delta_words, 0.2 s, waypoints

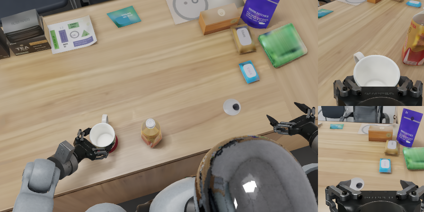R 392 1103 404, -35 59 73, 91 2 42, 102. L -189 1219 346, 48 64 60, 78 0 -63, 84. Camera 1288, 0 94 35, 100 0 0

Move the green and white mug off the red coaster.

L up 6 away 1 tipaway 0 close 20
